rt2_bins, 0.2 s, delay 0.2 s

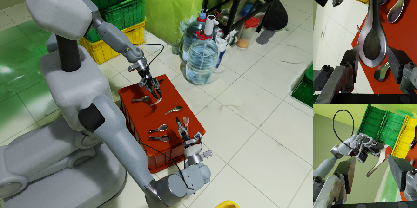R 371 -219 407, 21 95 23, 39 14 -91, 45. L 385 -18 385, 5 -85 -53, -41 46 -78, 36. Camera -52 -659 1318, 33 51 -79, 84 -55 0

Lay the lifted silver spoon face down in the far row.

0 128 128 128 128 128 128 143 137 118 143 111 90 113 192
